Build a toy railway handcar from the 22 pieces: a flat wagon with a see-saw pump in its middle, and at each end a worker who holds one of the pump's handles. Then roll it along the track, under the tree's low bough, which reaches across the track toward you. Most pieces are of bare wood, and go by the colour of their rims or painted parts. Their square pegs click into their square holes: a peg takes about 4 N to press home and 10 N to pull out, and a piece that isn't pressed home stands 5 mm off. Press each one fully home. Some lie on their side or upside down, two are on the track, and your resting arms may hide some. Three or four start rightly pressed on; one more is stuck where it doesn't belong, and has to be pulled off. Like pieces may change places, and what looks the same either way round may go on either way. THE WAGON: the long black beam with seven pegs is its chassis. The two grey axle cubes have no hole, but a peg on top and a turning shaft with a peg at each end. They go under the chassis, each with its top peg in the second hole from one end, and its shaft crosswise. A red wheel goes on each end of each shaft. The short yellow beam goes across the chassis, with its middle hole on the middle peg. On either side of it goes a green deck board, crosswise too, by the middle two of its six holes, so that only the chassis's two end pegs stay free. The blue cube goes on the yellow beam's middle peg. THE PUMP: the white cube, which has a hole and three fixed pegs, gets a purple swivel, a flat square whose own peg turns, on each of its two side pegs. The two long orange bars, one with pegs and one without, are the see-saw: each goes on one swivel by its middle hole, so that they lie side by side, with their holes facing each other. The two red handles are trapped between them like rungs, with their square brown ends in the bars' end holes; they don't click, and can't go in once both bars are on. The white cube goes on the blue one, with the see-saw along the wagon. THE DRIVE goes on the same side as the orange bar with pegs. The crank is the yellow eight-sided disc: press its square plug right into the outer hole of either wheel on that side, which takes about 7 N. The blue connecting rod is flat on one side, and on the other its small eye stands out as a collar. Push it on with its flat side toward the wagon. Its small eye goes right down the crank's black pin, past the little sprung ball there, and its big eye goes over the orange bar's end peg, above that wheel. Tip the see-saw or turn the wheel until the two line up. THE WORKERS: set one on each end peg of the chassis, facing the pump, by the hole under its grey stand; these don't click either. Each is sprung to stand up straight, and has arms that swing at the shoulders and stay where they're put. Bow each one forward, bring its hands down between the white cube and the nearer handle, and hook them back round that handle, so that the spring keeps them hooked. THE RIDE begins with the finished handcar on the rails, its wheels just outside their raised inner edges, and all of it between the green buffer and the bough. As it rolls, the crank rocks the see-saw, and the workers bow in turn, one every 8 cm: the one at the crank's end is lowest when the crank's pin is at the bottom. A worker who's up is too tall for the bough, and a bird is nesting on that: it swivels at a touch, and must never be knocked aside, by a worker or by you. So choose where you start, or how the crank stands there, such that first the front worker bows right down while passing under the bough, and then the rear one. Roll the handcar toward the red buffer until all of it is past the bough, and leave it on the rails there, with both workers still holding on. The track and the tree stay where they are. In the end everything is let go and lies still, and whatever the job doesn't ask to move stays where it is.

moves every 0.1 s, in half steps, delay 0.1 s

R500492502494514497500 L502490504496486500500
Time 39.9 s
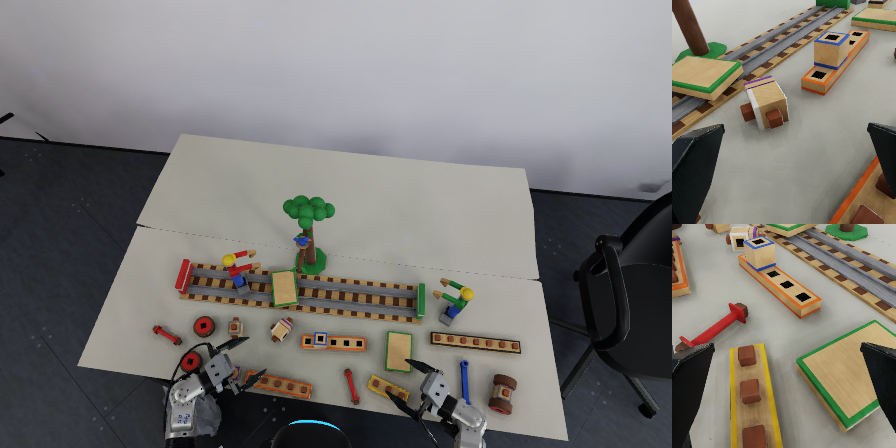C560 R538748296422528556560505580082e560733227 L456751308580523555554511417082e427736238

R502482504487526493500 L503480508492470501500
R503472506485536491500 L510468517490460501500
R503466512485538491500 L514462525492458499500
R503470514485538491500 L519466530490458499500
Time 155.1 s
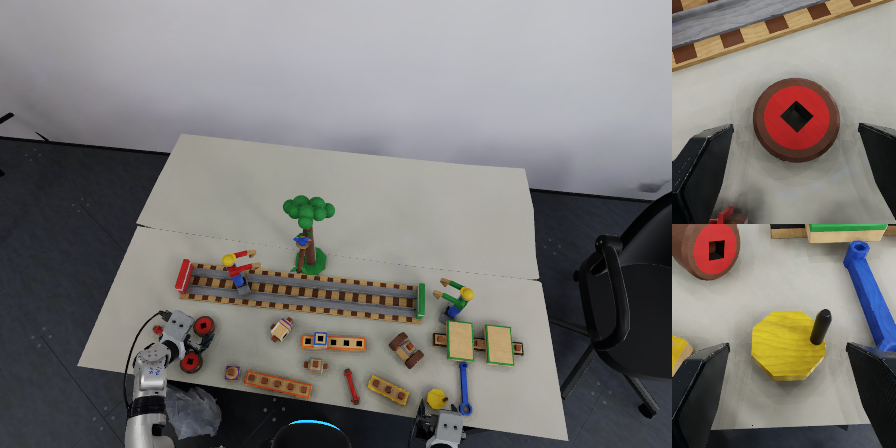C560 R561758283515550585598502482065e546725202 L418761326533569564589499455071e416719256

R503510514 L505514510
R503510514 L505516510
R503510514 L505516510
R503508512 L505514506
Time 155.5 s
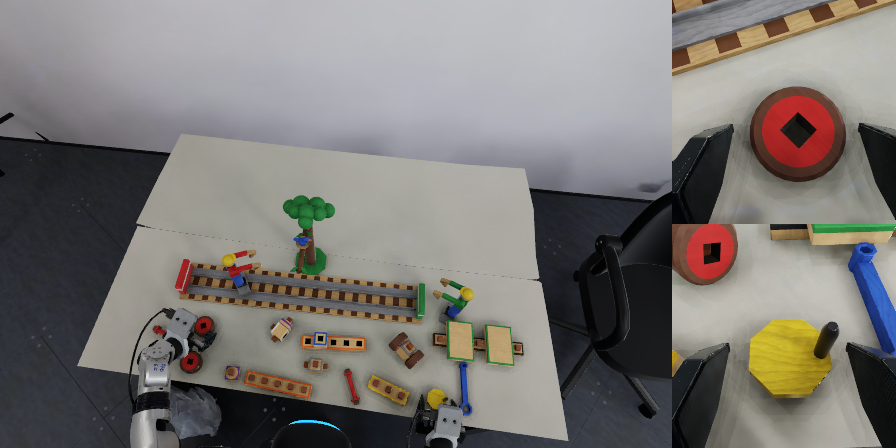C560 R562760286515550585598502482065e547727204 L419763328533569564589499455071e417720258

R503504506 L502508502
hold
hold
hold
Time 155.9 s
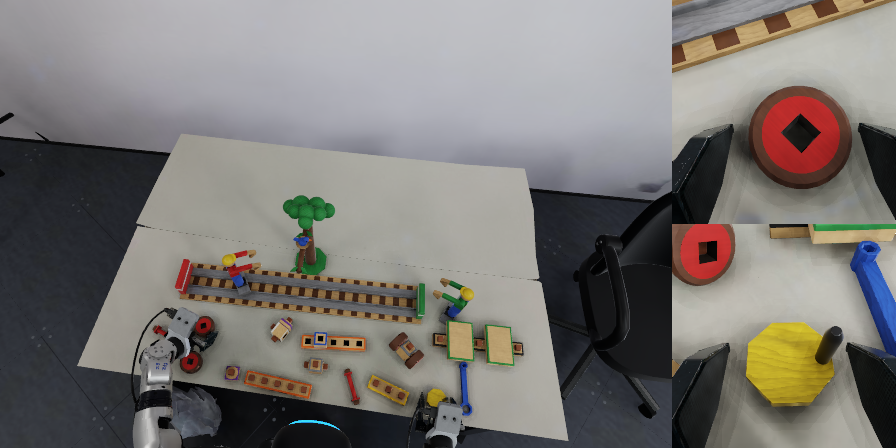C560 R562761286515550585598501482065e547728205 L419764329533570564589499455071e418721259

L504500502
hold
hold
hold
R498500500500500500460 L502500500502500500460
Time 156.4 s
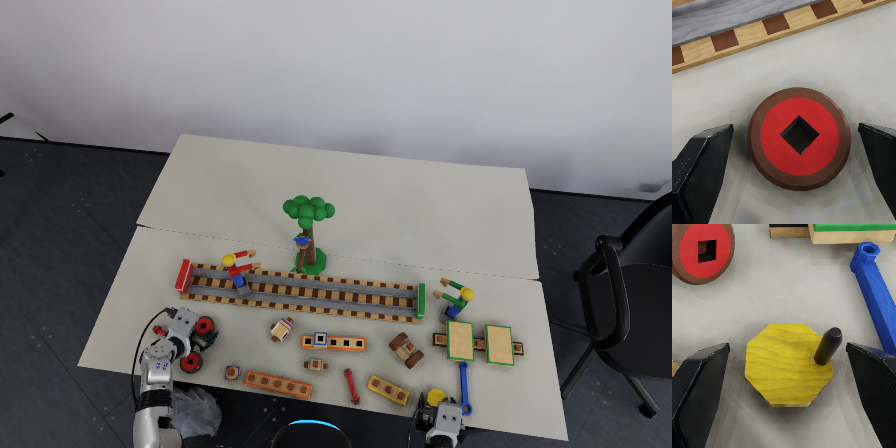C560 R562761286515551585598500483065e547728205 L419764329533570564589499455071e418721259

R498500500500500500460 L502500500502500500460
R498500500500500502460 L502498500502500500460
R500498500502500502460 L500498502500500500460
R500498500502500502460 L500498500500500500460
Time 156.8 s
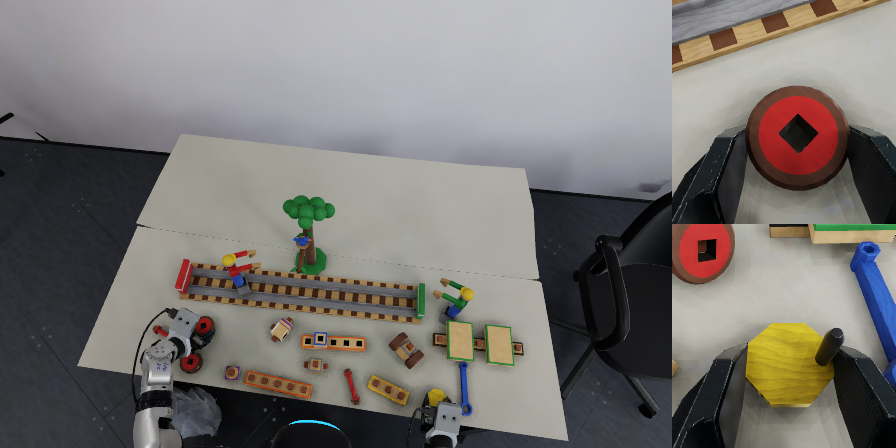C560 R562761286515551585598500483043e547728205 L419765329533570564589500455051e418721259

R500498502502500500460 L500498500500500500460
hold
hold
hold
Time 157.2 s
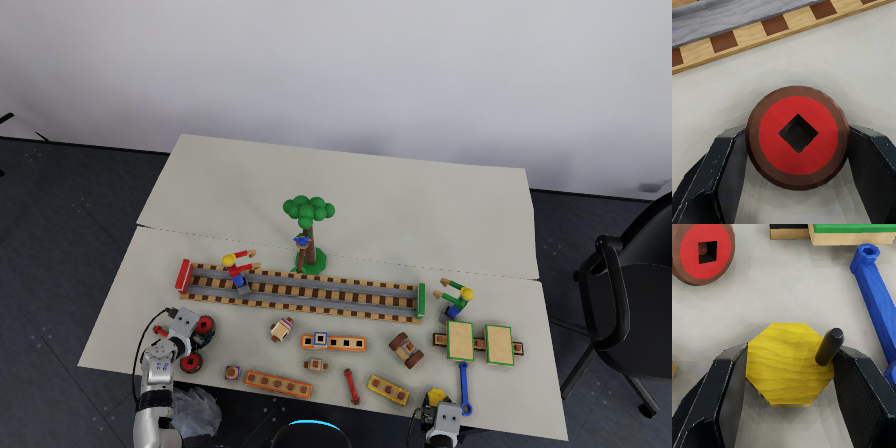C560 R562761287515550585598500483043e548728205 L420764329533569564589500455051e417721259

hold
R500478500 L500474500
R500454500 L498448500
R483420510 L511426493505510487490
R466400521498500502490 L525420486508518477490
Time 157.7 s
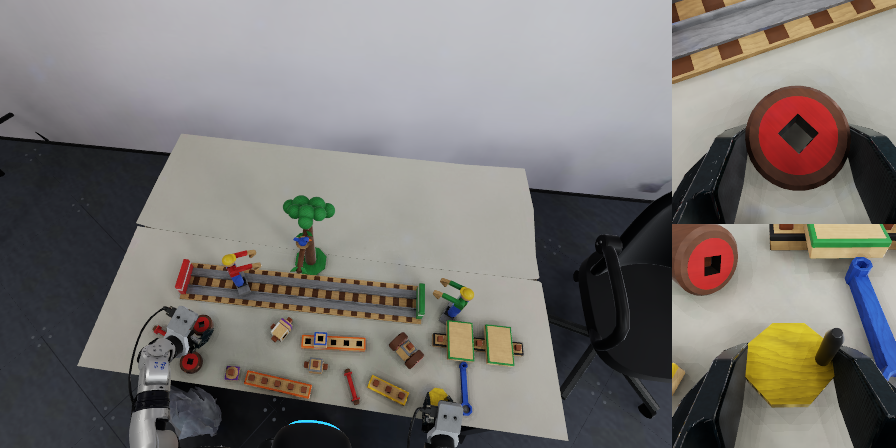C560 R562754287516550585598499482043e550727206 L419758328534569563588499453051e416718257

R445416531 L532436481509520471490
R435444534496496504490 L533448485511520473490
R433470533494496505490e585448566 L529460487512520475490
R427492535494494505490 L527462485510520477490
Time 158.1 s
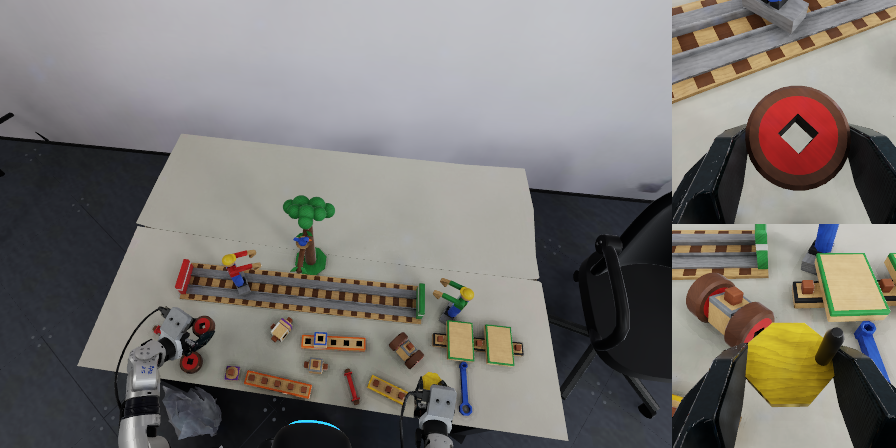C560 R554741294516550585599496484043e558726214 L425750324552560560581488442051e414716255

R421504538497498508490 L525466484510518477490
R423514538497500510490 L524470482508516477490
R428540529490496505490 L524470482510516477490
R436562524488496503490 L526474479508518475490
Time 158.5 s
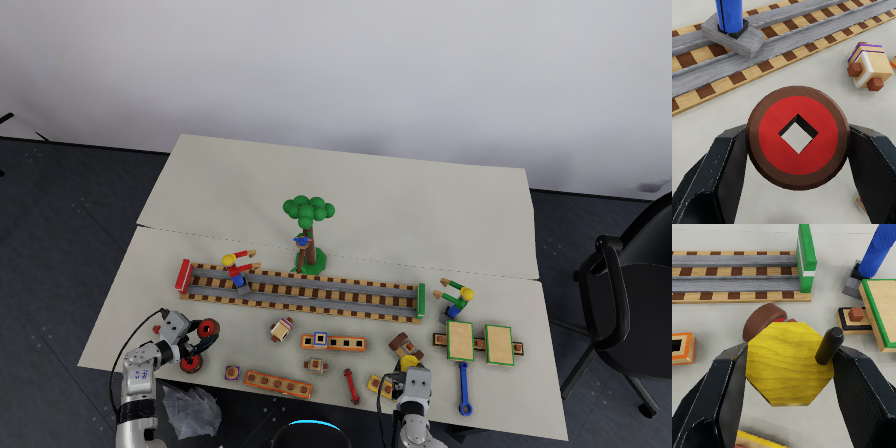C560 R540741303511548587599501487043e564727229 L429745321566550556572481433051e414716253

R446570525490498499490 L526474479508518475490
R458572522496498496490 L528474477509518473490
R470580517495498494490 L532472475509520471490
R481566512 L526476479508516475490
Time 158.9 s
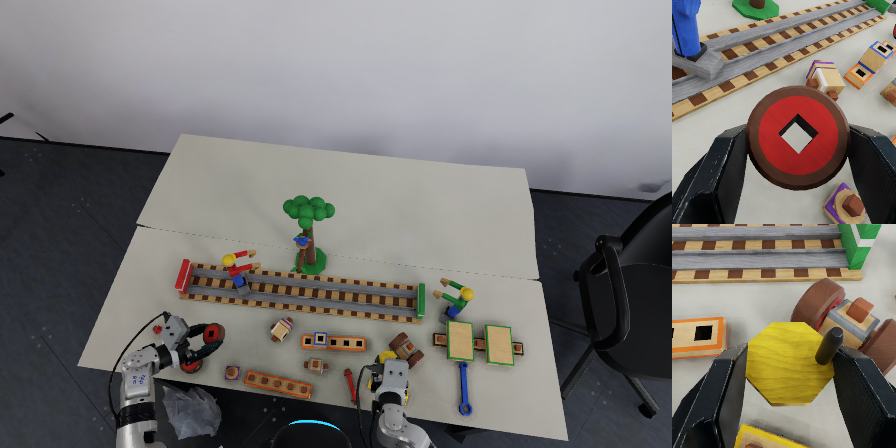C560 R532753306510553584599502487043e559736235 L435741316579537549560474425051e415718252

R489536509 L530474475509518473490
R494510505 L533472471509520471490
R494500505 L526478477508516477490
R496496504 L524476482508516479490
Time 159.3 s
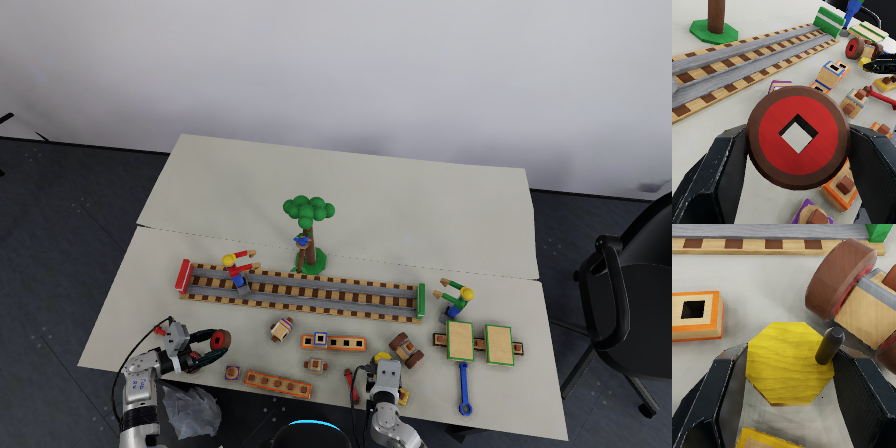C560 R531758307511553584599500487043e556738235 L440738312588524542547469417051e415720251

R496496502 L524480480506514479490
R496496502 L524480480506514479490
R496496504 L521482484506512483490
R496494504e507494507 L515484489507512485490
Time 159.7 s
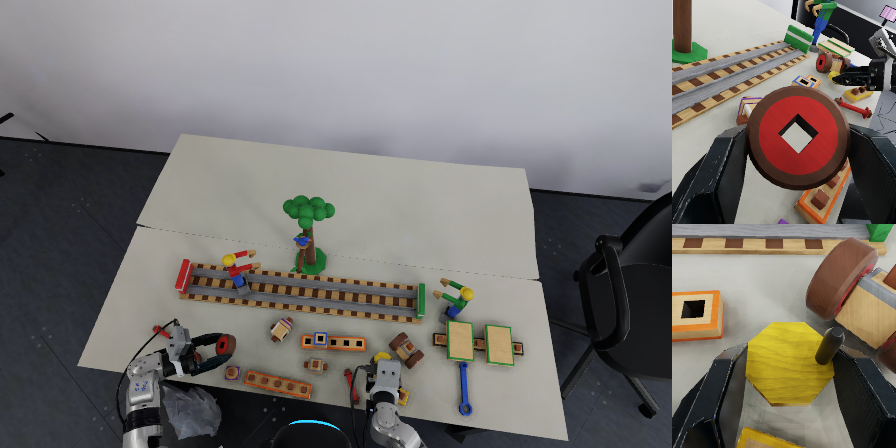C560 R531758307511553584599500487043e556738235 L443735309593514535537467413051e416721251

R496496502e507494507 L515486489505510485490e498496502
R496496502 L513488489505510485490e498494502
R496500500 L513492487502510484490
L511492489502508484490
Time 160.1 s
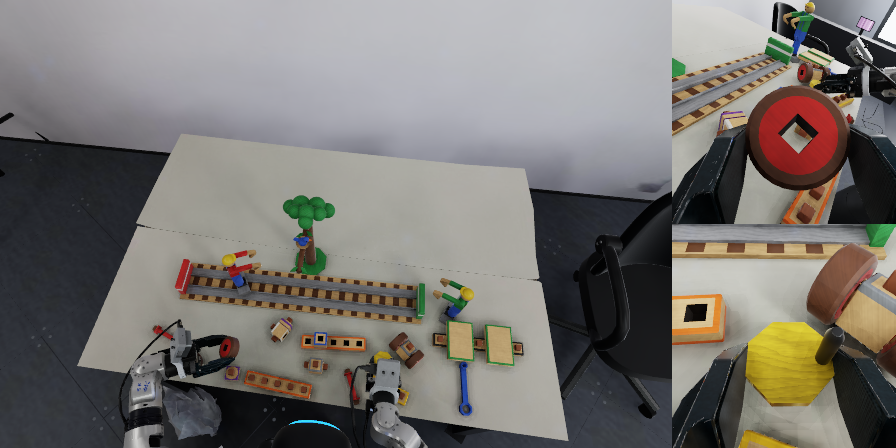C560 R531758307511552585599500487043e557737235 L445733307595507529530468410051e416721251

L509492491503506488490
L506496495501504492490
L502498498
R498498502
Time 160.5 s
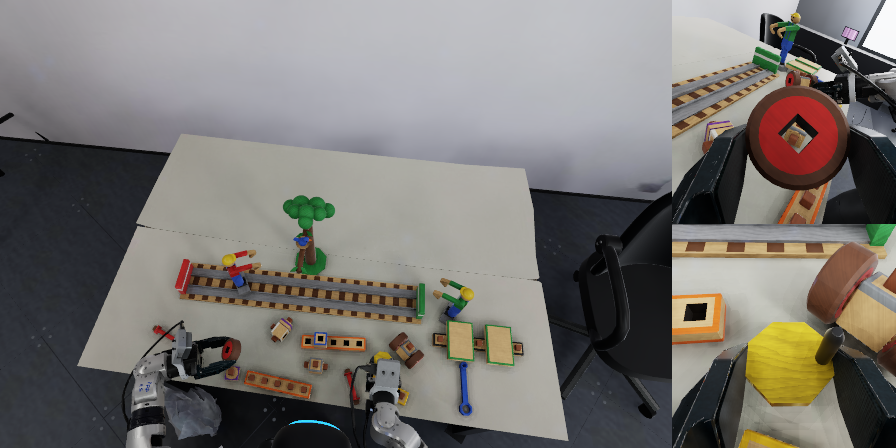C560 R531758307511552584599500487043e557737235 L447732306597501526525468409051e416722251

hold
hold
hold
hold
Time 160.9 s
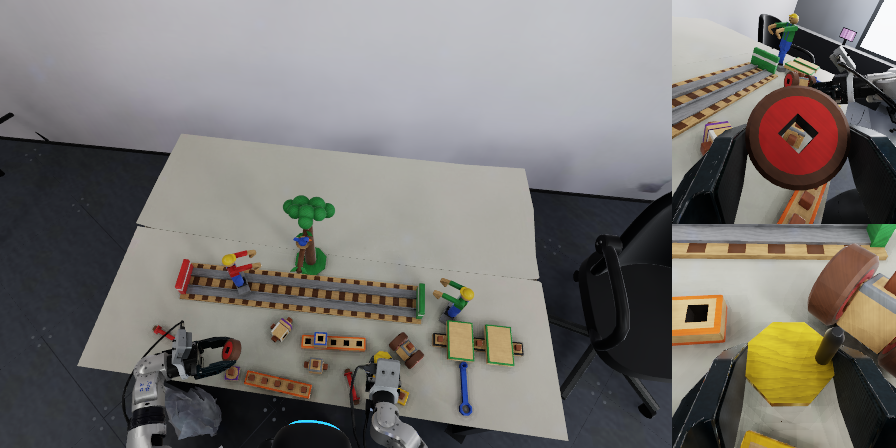C560 R531758307511552585599500487043e557737235 L447732305597501526524467409051e416722252

hold
hold
hold
R500506500
R500512500498500502490
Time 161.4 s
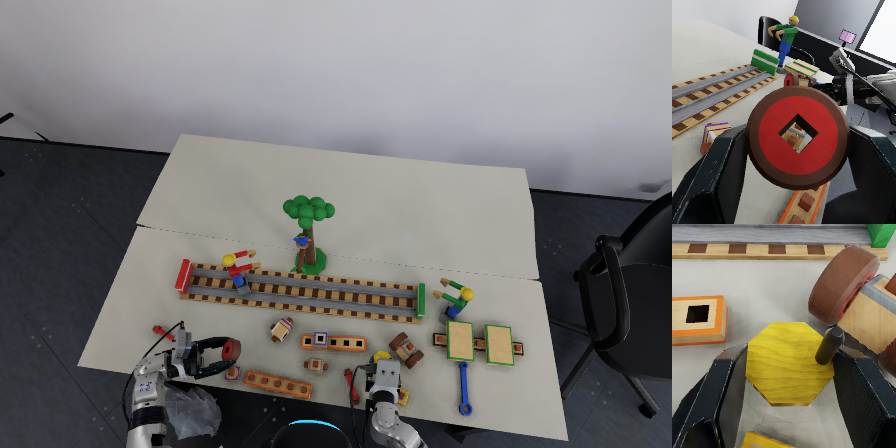C560 R531758307511552584599500487043e557737235 L447732306597500526524467409051e416722252

R500514500
R500514500
R498510498
R498508500
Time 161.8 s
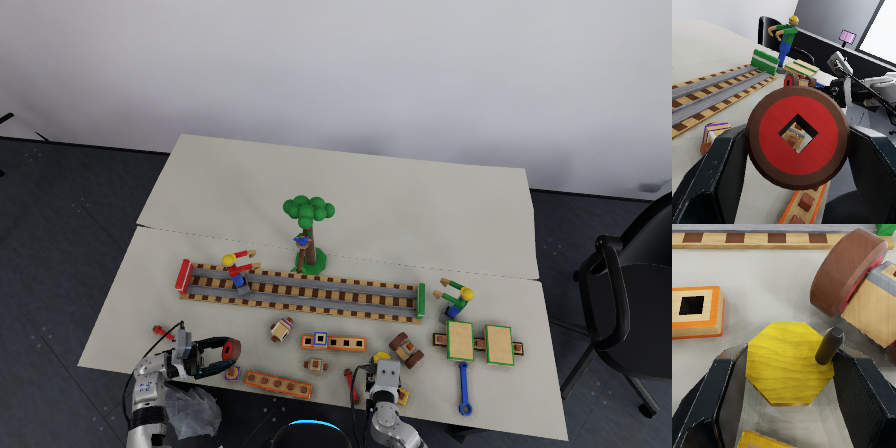C560 R531761307510554584599501487043e557737235 L447732306597500526524467409051e416722252

R498504500
R500504500
hold
hold
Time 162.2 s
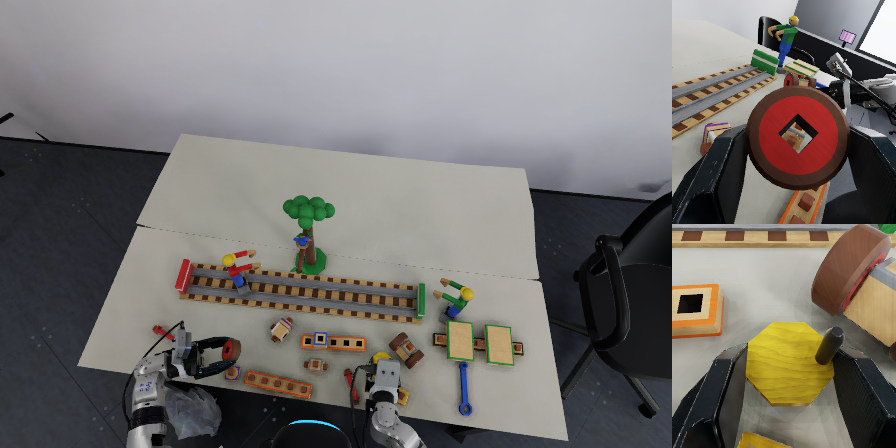C560 R531761308510553584599501487043e557738235 L447732306597500526524467409051e416722252

R500502498500500500522
R500502498500500500522
R500502498500500500519
hold
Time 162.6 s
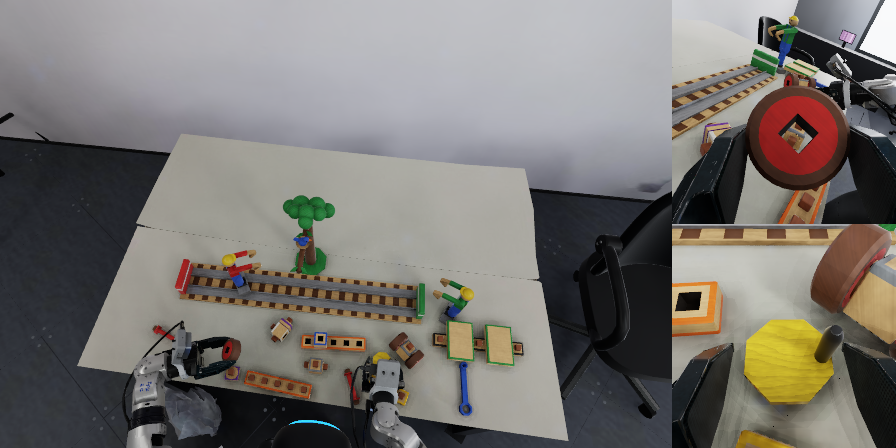C560 R531761307510553584599501487062e557738235 L447732306597500526524467409051e416722252

hold
hold
R496490484
R495480470
R494470460
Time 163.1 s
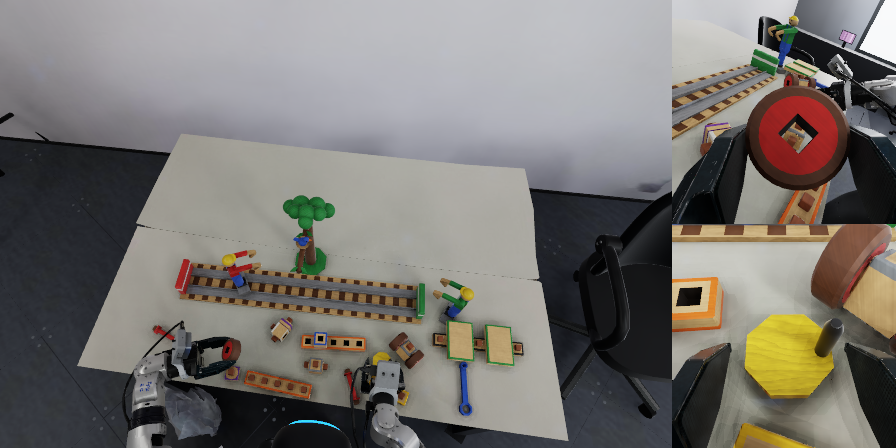C560 R531761305510554584599502487063e557737233 L447732306597500526524467409051e416722252

R494468460
R495478474
R497486488
R500496498
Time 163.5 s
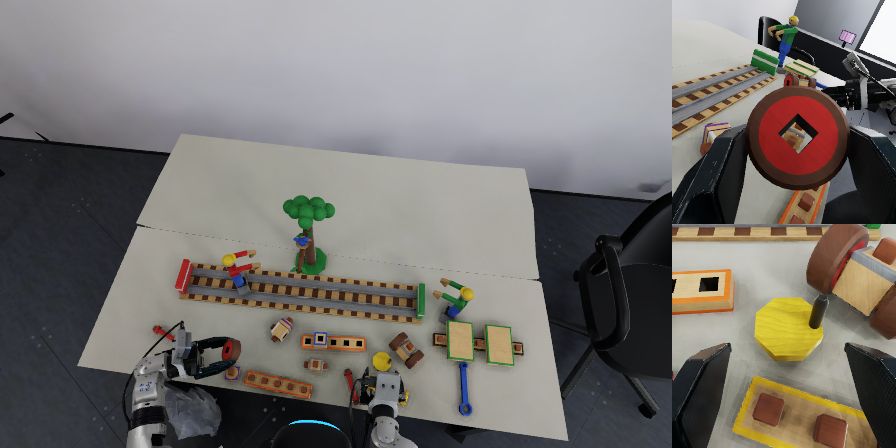C560 R530757300510553584599502488063e558736229 L447732306597500526524467409051e416722252

hold
hold
hold
R480470500496490496489
R460440504493480495489
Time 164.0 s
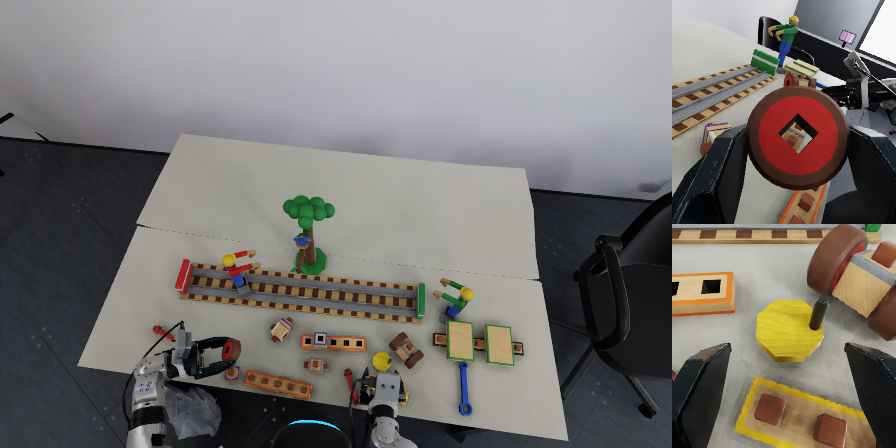C560 R530756300510553584599501488061e558735231 L447732306597500526524467409051e416722252

R442434504489466493493
R439456496485460491500
R445476493483456490500
R449486495483456490500
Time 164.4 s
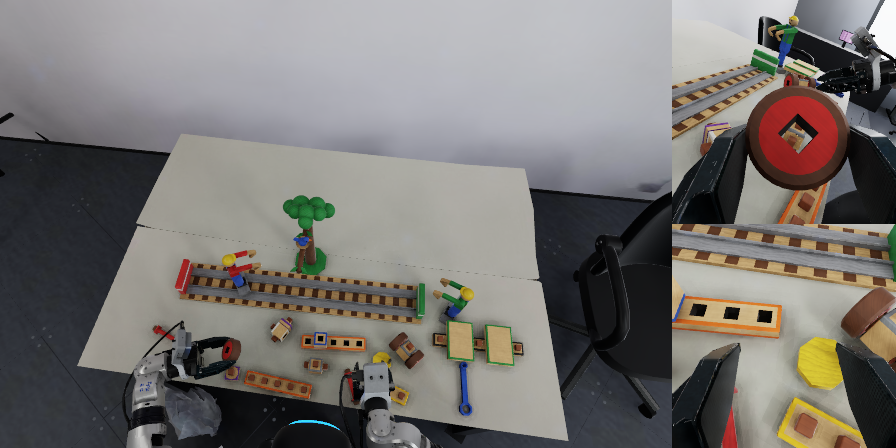C560 R519744302494556583599496510053e560734246 L447732306597500526524467409051e416722252

R457492496483456488500
R460496498481458490500
R462502498481458490500
R462504498481456490500e511448549
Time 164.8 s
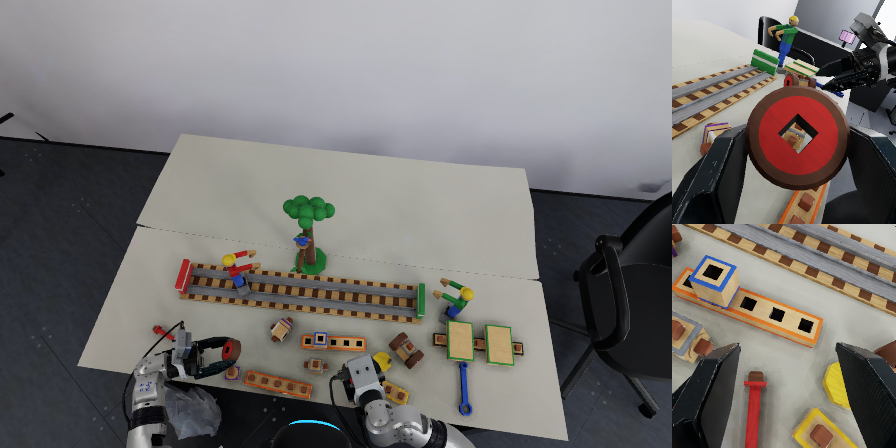C560 R512741303477562575593491536053e562727257 L447732306597500526524467409051e416722252

R466506499483456490500e512440545
R468508499483458490500
R466512497481458492500
R470512499483458490500
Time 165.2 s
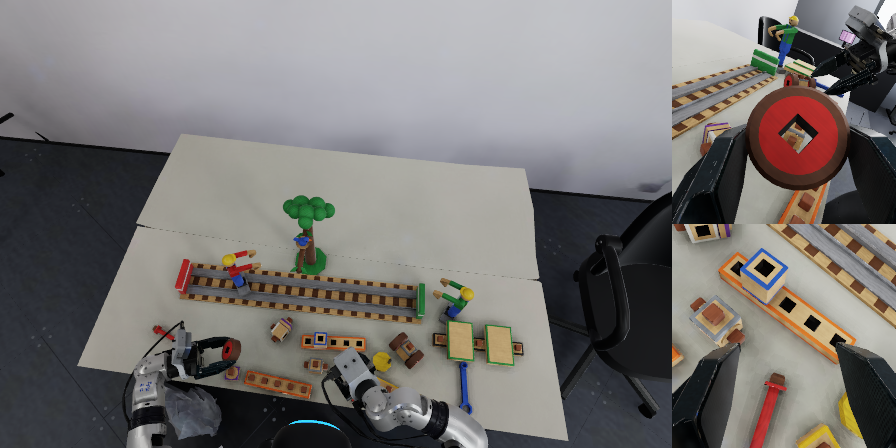C560 R506742303463570561579489560053e563719264 L447732306597500526524467409051e416722252

R472512501485458489500
R474510505487458489500e481474536
R477510508489460489500e479476536
R479514508489460487500
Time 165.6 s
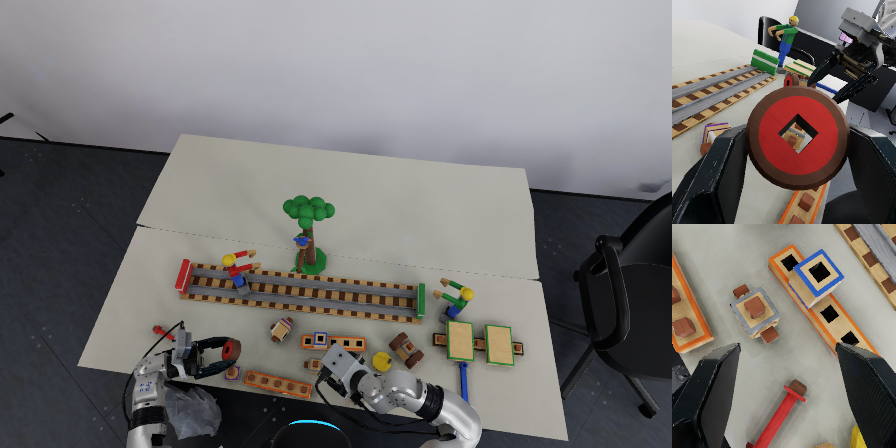C560 R500744302453577542559492581053e560716271 L447732306597500526524467409051e416722252

R479518508489460487500
R481516510489460487500
R483518514491462489500
R483518514493464491500
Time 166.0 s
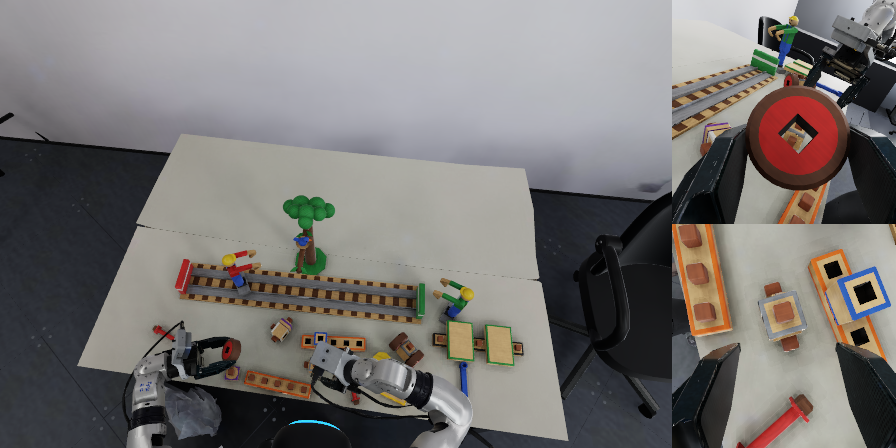C560 R496747302450583525538496592053e556713275 L447732306597500526524467409051e416722252

R485512513495474494500
R487510513498482496500
R487508511498486498500
R487506511500486498500
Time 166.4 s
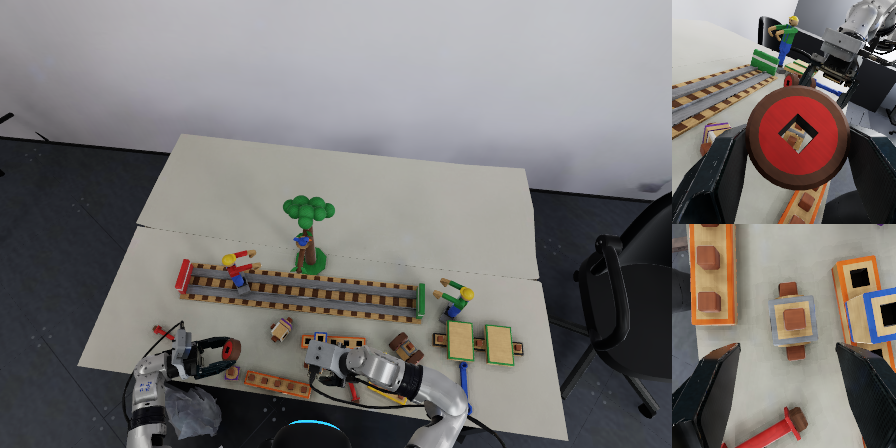C560 R494751302451586511522500598053e553710279 L447732306597500526524467409051e416722252

R487504513500486498500
R487504513500486498500
R487504513502488498500
R491498513502494500500
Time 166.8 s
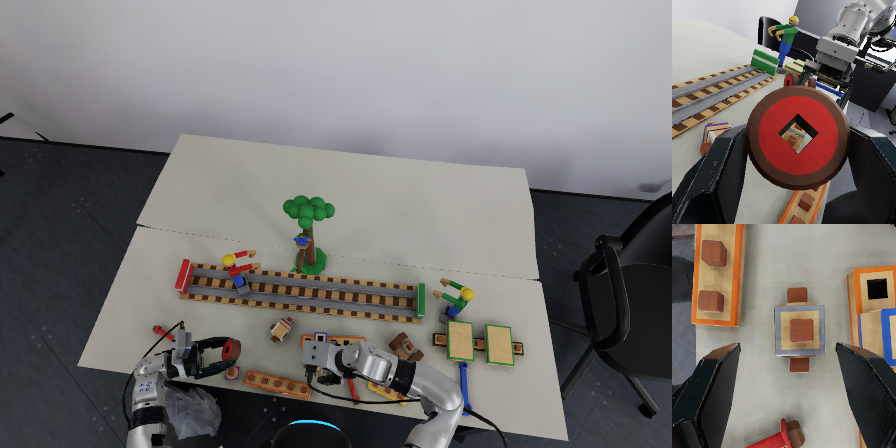C560 R492754302452587504513502599053e551709280 L447732306597500526524467409051e416722252

R493494513
R495488513
R495488513
R495488513
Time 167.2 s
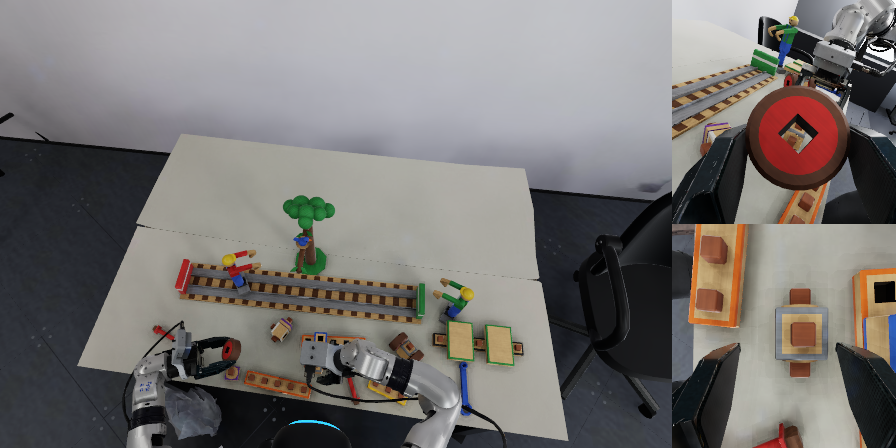C560 R492755302452588503512503599053e550709281 L447732306597500526524467409051e416722252

R495486513
R495486513
R495486513
R495488513
R495488513
R495486513
R495486513
R495486513
R495488513
R495486513
R497490510
R495490511
R495490511
R495490511
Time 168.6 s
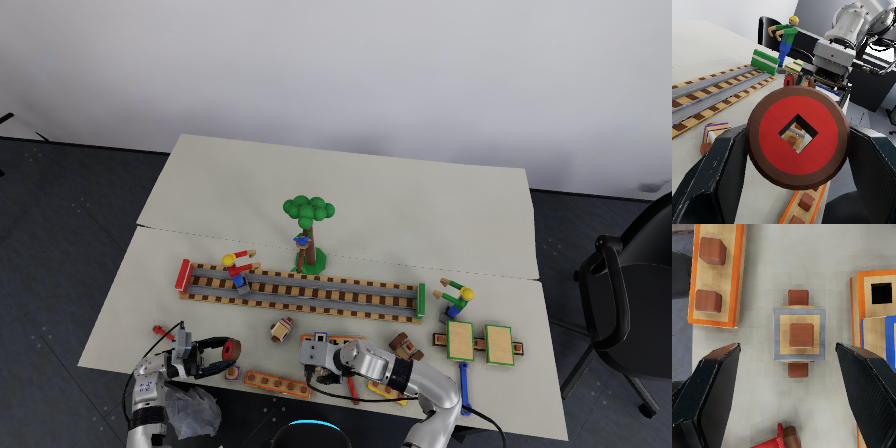C560 R492754302452588504512502599053e550709281 L447732306597500526524467409051e416722252

R495490509
R497490508
R497492506
R497492506
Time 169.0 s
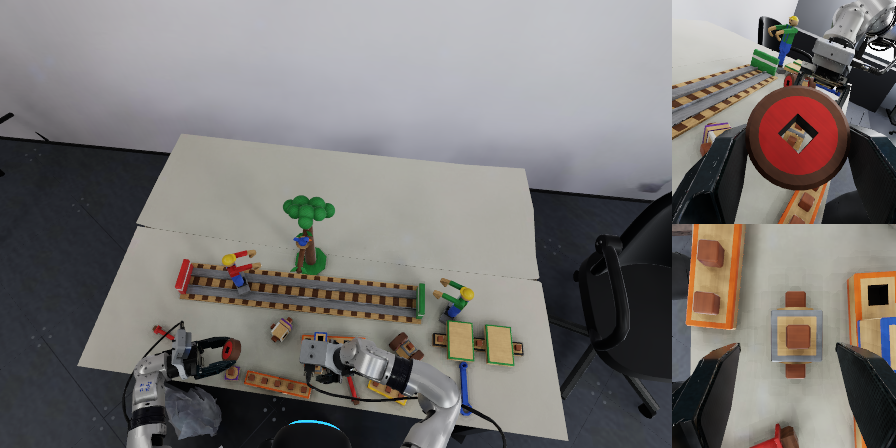C560 R491754303452587504512502599053e550709281 L447732306597500526524467409051e416722252

R497492506
R491504511
R485514513504500502500
R487518513
R493520509
R493518507
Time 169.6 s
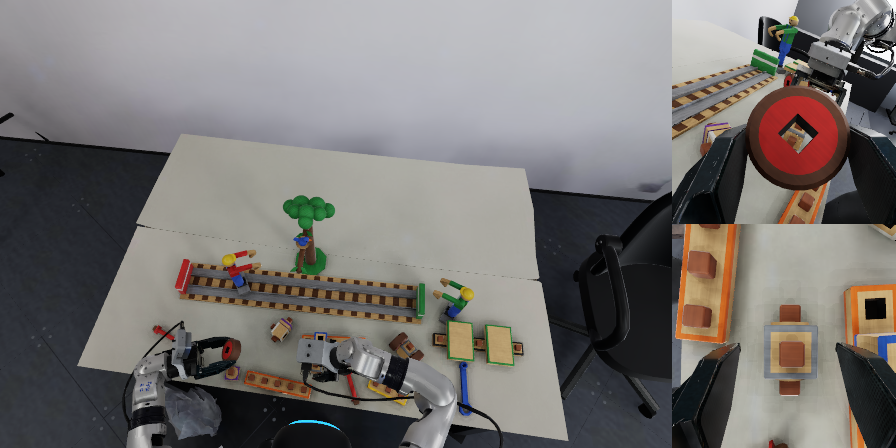C560 R489756304451587505511501599053e548710282 L447732306597500526524467409051e416722252

R492518505
R492518505
R494516505
R492516503
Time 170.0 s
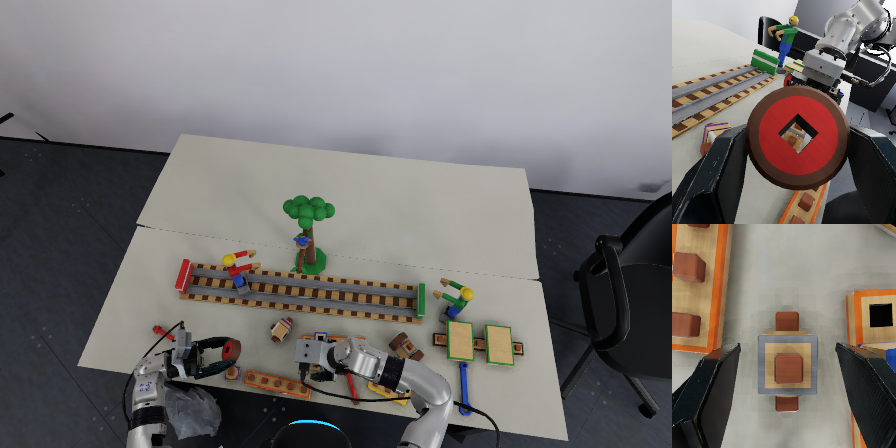C560 R488758304451587505512501599053e547712282 L447732306597500526524467409051e416722252

R494514503
R496508502
R500504502
hold
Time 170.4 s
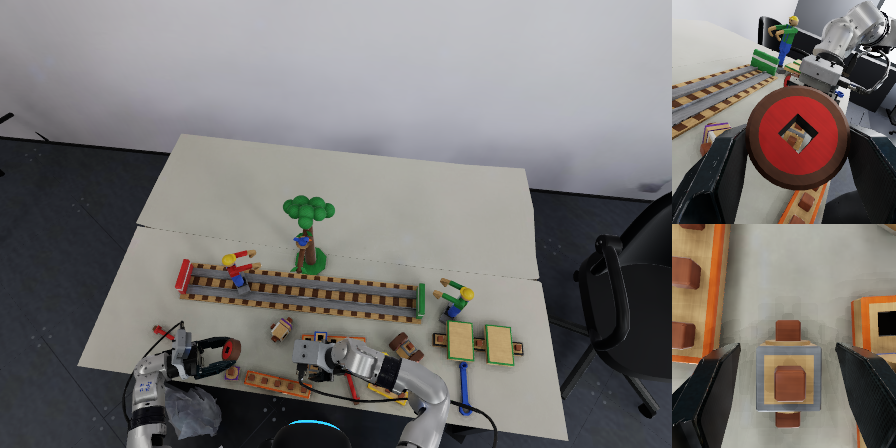C560 R487760305451587505512501599053e546713282 L447732306597500526524467409051e416722252

hold
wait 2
R502504500
R504506498
R502504500
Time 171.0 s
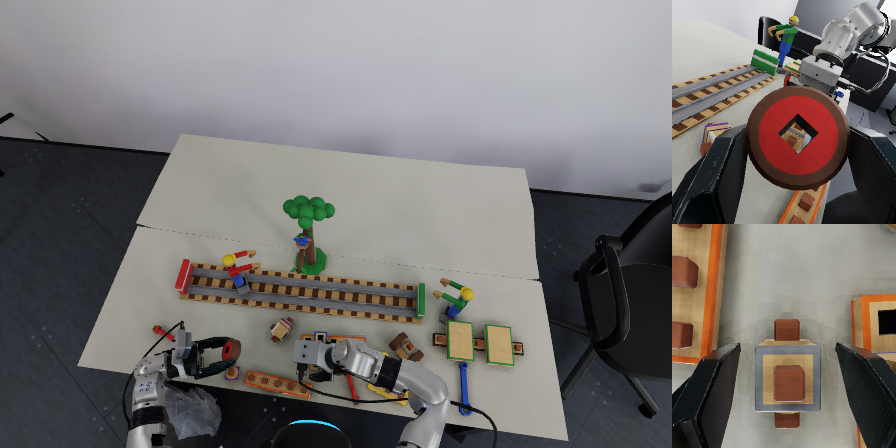C560 R487761304451587505512501599053e546713282 L447732306597500526524467409051e416722252

hold
hold
hold
R502500502502500500460
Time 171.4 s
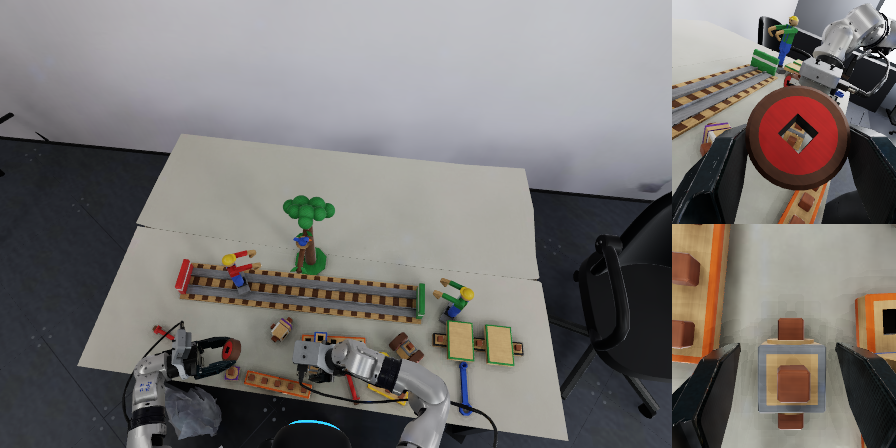C560 R487761304451587505512501599053e546714282 L447732306597500526524467409051e416722252

R502500502502500500460
R502500502502500500461
R500500500500500500471
R500500500500500500471
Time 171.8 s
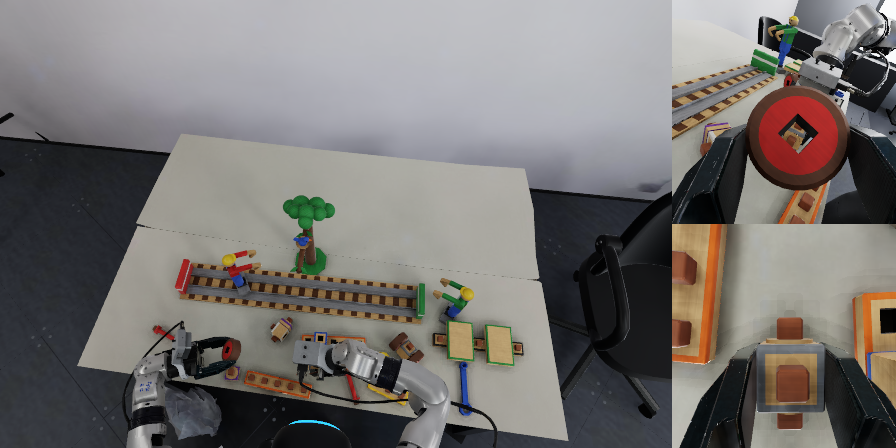C560 R487761305451587506512500599031e546713282 L447732306597500526524467409051e416722251

R500500500500500500471
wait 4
R500486500 L530494497
R500472500 L560490494
R500466498 L569484491500500500490
R500456496503502510490 L574480493
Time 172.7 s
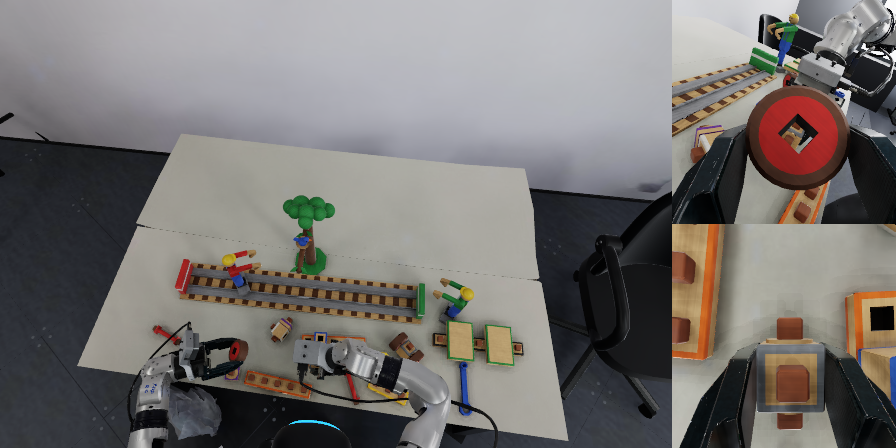C560 R487758305452587507512498599031e547712282 L454731305596501526525466409051e416722249

R499450494508502519490 L578482492
R498448496508502521490 L573484491
R493456493511500527490 L575490489
R493462493513502531490 L579496488496500500490
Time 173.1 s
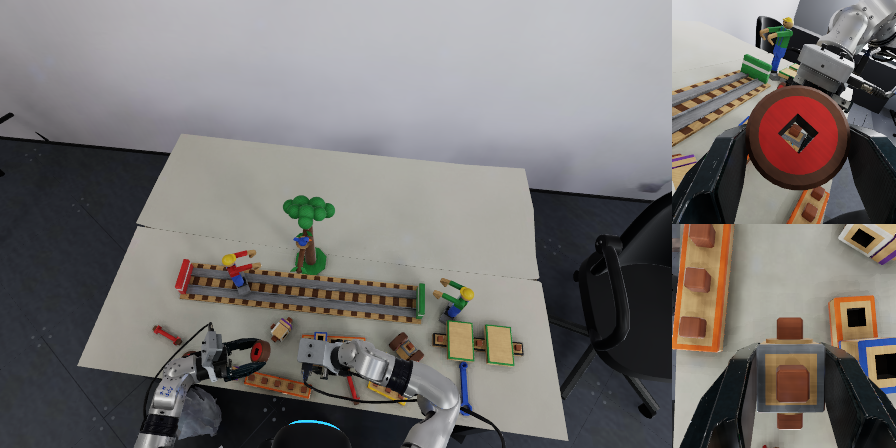C560 R488752305445583512514495599031e551711280 L464729304596501527526467409051e417723247

R495470492513502529490 L573498489
R491468493515500529490 L569508489
R493472495515500527490 L563518490
R496474496514502525490 L557524490
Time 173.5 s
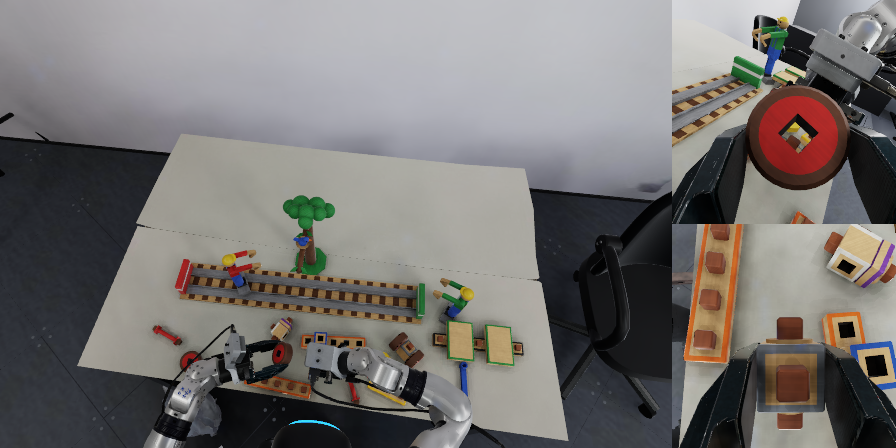C560 R489748303432571518517491598031e557714274 L478729303596501528526466410051e419727248

R494476501514502521490 L547524491
R498472498517502527490 L529516493
R502470496519502534490 L516508494
R500474498517502527490 L506502495
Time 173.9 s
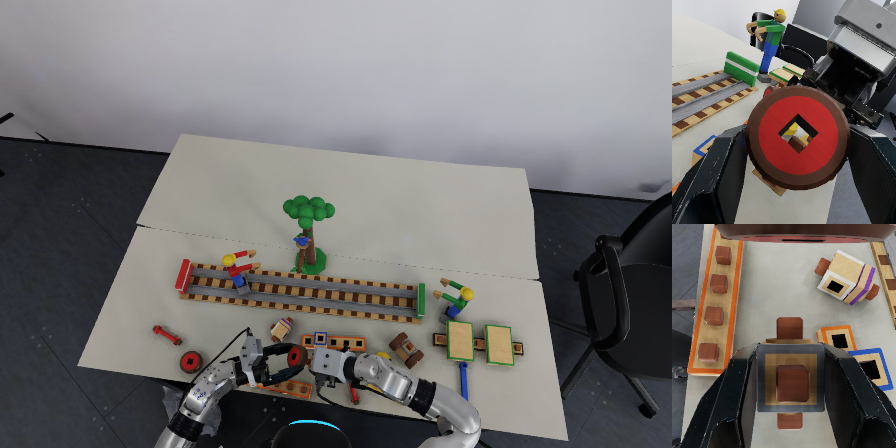C560 R489746303424561524520487597031e561716270 L483732302596502527526466410051e421730249

R496470498519500526490 L506500495
R496472498516502525490 L504500496
R501476494517502529490 L504500496
R500472496519502530490e508528461 L504500496
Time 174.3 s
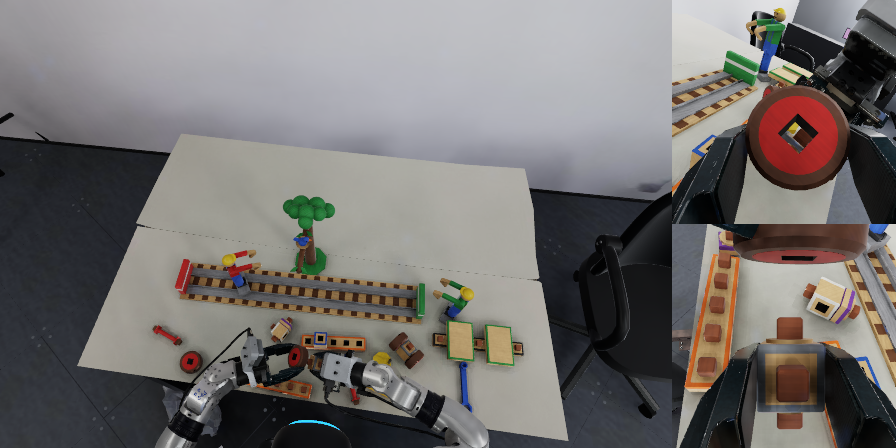C560 R489742302416544531525481595031e564719262 L483732302596502527526466410051e421730249

R502472496519502532490 L504500496
R500474498519502528490 L504500498
R498478498514500517490 L504500498
R498486498507498507490 L504502498
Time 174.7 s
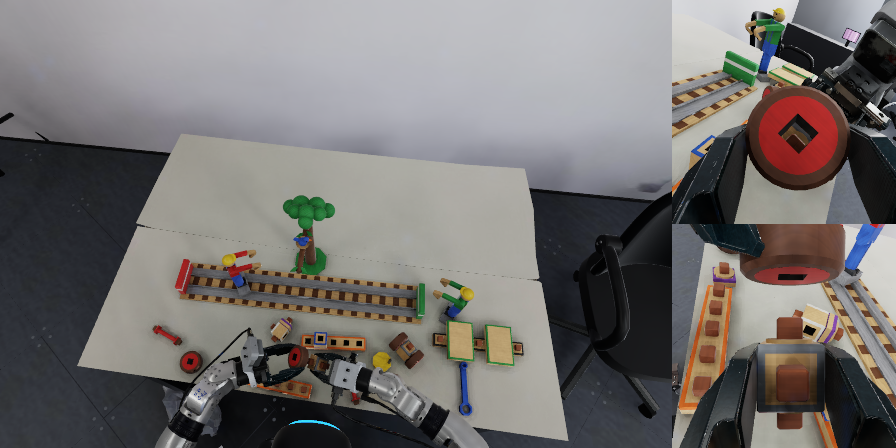C560 R490739302411529536530477593031e565723257 L483732302596502527526466410051e421730249

R498494498 L504502498
R498496496
R498498496
R498498496
